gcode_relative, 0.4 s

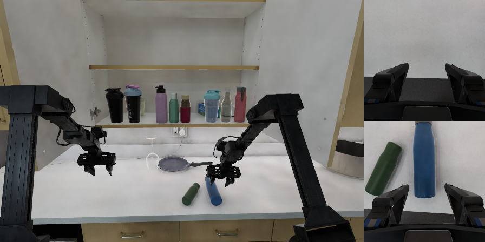R 517 -220 99, 48 8 -87, 0 -100 -9, 67. L 514 313 182, 47 -2 -88, -3 -100 1, 68. Camera -286 13 627, 96 -7 -25, -7 -100 0

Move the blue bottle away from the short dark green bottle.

T1 G91 G1 X11.3 Y5.1 Z-15.1 A0.0 B0.0 C0.0 S68.2
T2 G91 G1 X-0.2 Y-0.1 Z-0.5 A0.1 B0.1 C-0.1 S68.2
